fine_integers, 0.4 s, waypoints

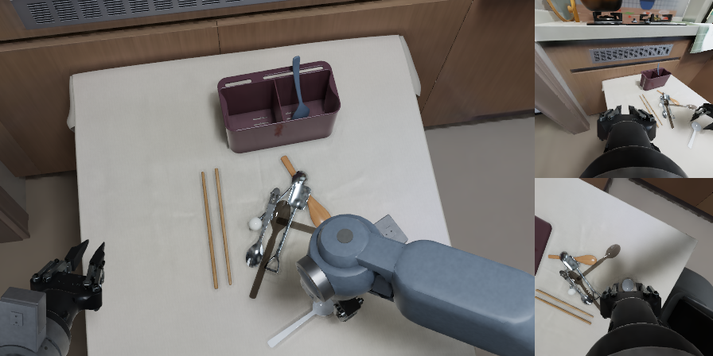R 307 -66 21, 1 0 -100, -89 -46 -1, 48. L 397 263 176, 73 -23 -65, -30 -95 0, 22. Camera 106 60 1154, 34 -5 -94, -14 -99 0
30714,-6627,2096,-26770,16371,-147,4771,39726,26342,17612,27061,-4175,12533,2184

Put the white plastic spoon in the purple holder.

30554,-6566,965,-26802,16331,-82,4818,39728,26345,17612,27062,-4183,12542,2160
